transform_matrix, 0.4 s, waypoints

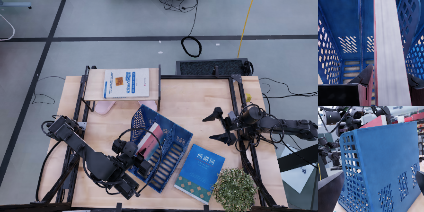R -35 -219 217, -23 97 9, 95 24 -19, 80. L -133 61 252, 60 -51 -61, -59 -80 8, 17. Camera -310 -36 1041, 42 4 -91, 2 -100 -3
right matrix: 0.204 0.951 -0.231 -0.035 -0.043 0.245 0.969 -0.219 0.978 -0.188 0.090 0.217; gripper: 0.080
left matrix: 0.532 -0.593 0.604 -0.133 -0.314 -0.801 -0.510 0.061 0.787 0.082 -0.612 0.252; gripper: 0.017

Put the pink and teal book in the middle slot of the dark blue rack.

right matrix: 0.204 0.951 -0.230 -0.034 -0.043 0.244 0.969 -0.219 0.978 -0.188 0.090 0.217
left matrix: 0.545 -0.568 0.617 -0.130 -0.353 -0.822 -0.446 0.050 0.761 0.025 -0.649 0.215; gripper: 0.000
